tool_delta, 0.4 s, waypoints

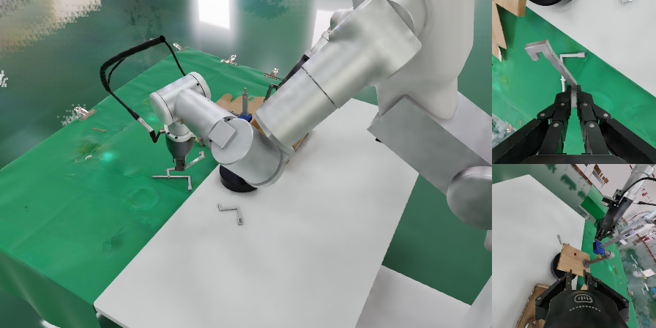R 60 842 1097, -62 71 -34, -79 -56 27, 31. L -190 894 950, -12 91 39, -2 39 -92, 7. Camera 1033, 0 68 73, 100 0 0

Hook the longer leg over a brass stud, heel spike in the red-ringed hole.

R500500500500500500499 L579494451516524459493
